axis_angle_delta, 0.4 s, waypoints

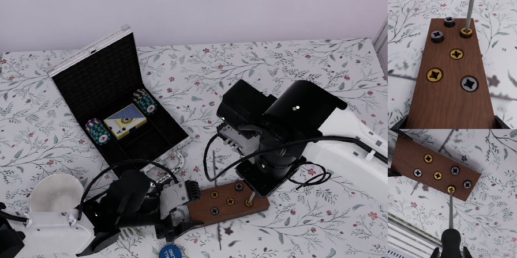R 254 -136 193, 3 2 -100, 62 -78 0, 23. L 258 -8 36, 18 -85 -49, -98 -21 0, 72. Camera 17 -18 811, 50 1 -87, -3 -100 -2

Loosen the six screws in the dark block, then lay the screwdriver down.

right position: 1.0 0.1 -1.1; rotation: -0.03 -0.02 1.00 57.0; gripper: 0.0
left position: 0.0 0.0 0.0; gripper: 3.1
